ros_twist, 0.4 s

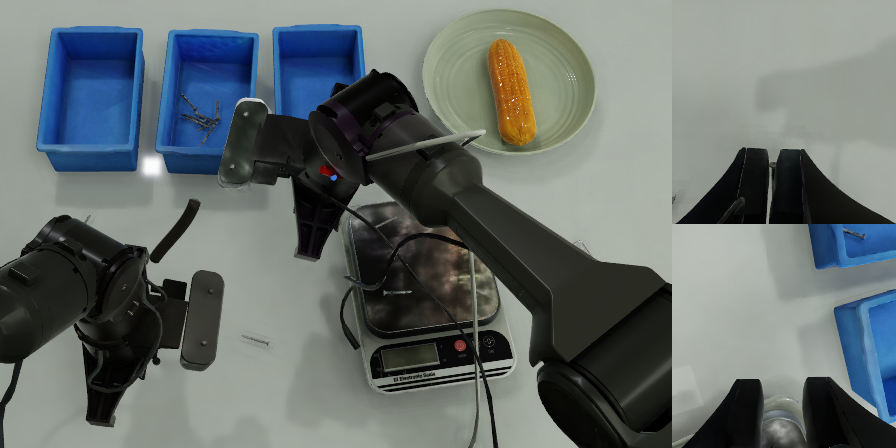R 381 -21 100, 23 16 -96, 96 -23 19, 18. L 241 145 38, 1 0 -100, -99 14 -1, 2. Camera -1 -2 856, 42 -5 -91, -3 -100 4

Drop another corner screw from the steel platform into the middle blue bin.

right_twist: {linear: {x: -0.151, y: -0.128, z: -0.056}, angular: {x: -0.35, y: 0.43, z: 0.32}}
right_gripper: {position: 0.019}
left_twist: {linear: {x: -0.001, y: 0.000, z: 0.003}, angular: {x: 0.01, y: 0.01, z: 0.01}}
left_gripper: {position: 0.000}
